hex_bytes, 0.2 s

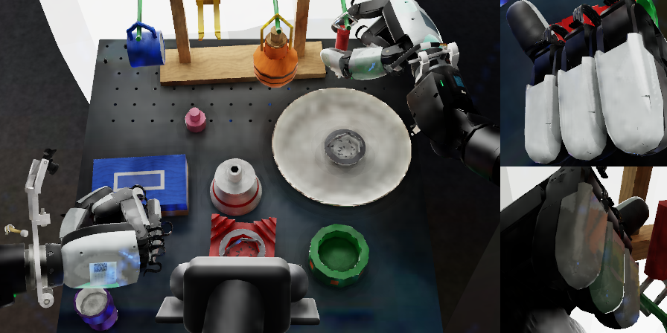R 112 724 600, -93 23 29, -29 1 -96, 35, tips 21 99 77, 25 41 84, 22 75 6, 41 72 -3, 58 70 -12. L -163 782 382, 16 71 69, 98 0 -22, 43, tips 27 -105 79, 29 -40 86, 13 -78 8, 31 -76 -3, 47 -74 -13. Camera 859, -1 87 48, 100 1 0

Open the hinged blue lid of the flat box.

7FF80B6C27E77F88028F08008008008008008008008008008008008008008008007FF7F28B3809800800940800800800800800800800800800800800800800800800
